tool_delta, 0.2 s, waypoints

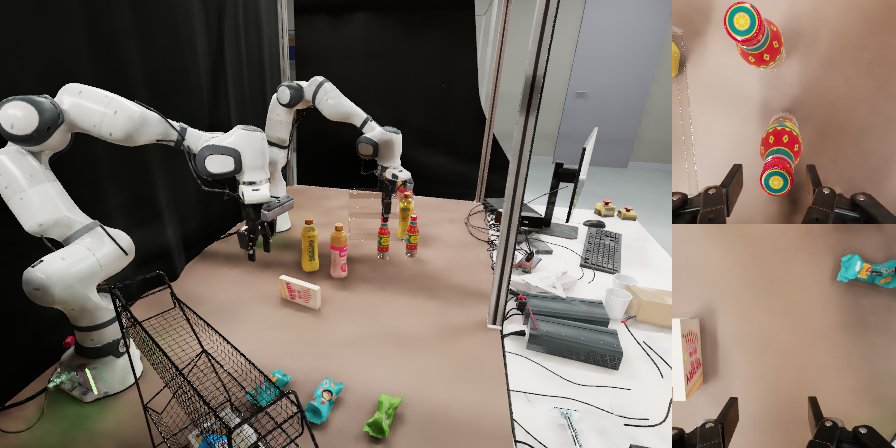R -217 534 1050, -1 100 0, -51 -1 -86, 60. L 197 621 1543, -2 100 2, -2 1 -100, 56. Camera 805, 0 39 92, 100 0 0

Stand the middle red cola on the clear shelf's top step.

R500500500500500500501 L501502508498503498459
